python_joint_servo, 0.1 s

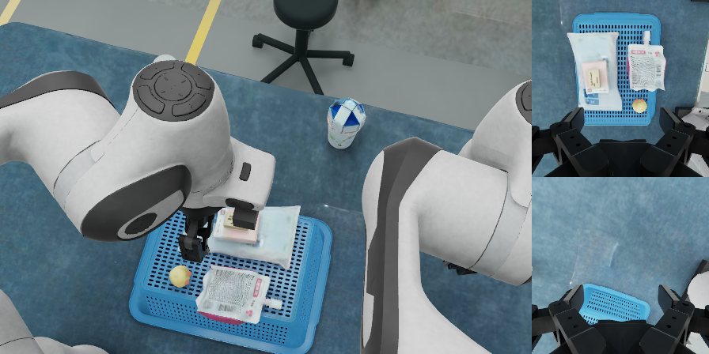R joints -13 -42 11 -157 8 115 16, 322 -256 301, 0 0 -100, -93 -36 0, 82. L joints -37 -43 1 -157 1 114 7, 257 65 306, 0 0 -100, -100 -3 0, 85. Camera 18 -76 1033, 40 10 -91, 24 -97 0
right.servo_j([-0.222, -0.737, 0.191, -2.741, 0.140, 2.008, 0.275])
right.gripper.move(0.082)
left.servo_j([-0.643, -0.755, 0.016, -2.749, 0.011, 1.994, 0.120])
left.gripper.move(0.085)

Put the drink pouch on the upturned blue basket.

finish()
